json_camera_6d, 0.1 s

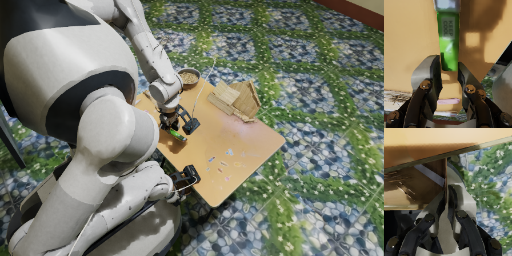R -51 268 965, 29 44 85, 46 72 -53, 2. L -89 10 1042, 0 62 78, -61 62 -49, 20. Camera 859, 0 -62 -78
{"right": {"position": [-0.051, 0.268, 0.965], "rotation": [0.841, -0.541, -0.008, 0.456, 0.717, -0.528], "gripper": 0.002}, "left": {"position": [-0.089, 0.010, 1.042], "rotation": [0.791, 0.481, -0.379, -0.612, 0.617, -0.495], "gripper": 0.020}}

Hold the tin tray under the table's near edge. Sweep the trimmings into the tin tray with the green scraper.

{"right": {"position": [-0.051, 0.269, 0.965], "rotation": [0.841, -0.541, -0.008, 0.456, 0.716, -0.528], "gripper": 0.000}, "left": {"position": [-0.090, -0.002, 1.049], "rotation": [0.805, 0.466, -0.366, -0.593, 0.629, -0.504], "gripper": 0.000}}
